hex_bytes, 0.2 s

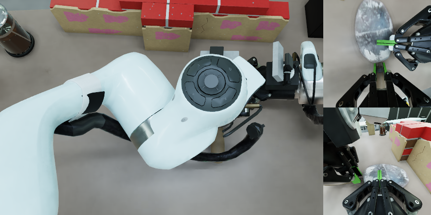R 137 611 229, -92 37 14, 15 1 99, 0. L 124 616 152, 20 97 12, 98 -20 -4, 23. Camera 650, -1 96 27, 100 1 0

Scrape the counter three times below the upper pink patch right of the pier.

808887810800800800FEB889803811800800800FF7
